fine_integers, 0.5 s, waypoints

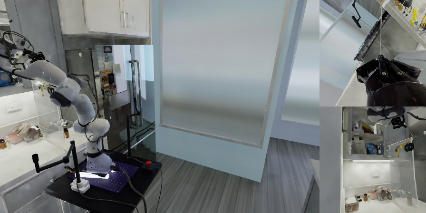R 337 4 727, -16 -89 -42, 85 9 -51, 3. Camera -919 965 826, 35 -89 -31, -93 -37 0
33682,439,72686,12714,19728,-13838,304

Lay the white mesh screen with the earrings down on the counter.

38046,7811,53763,14326,23453,-9091,34
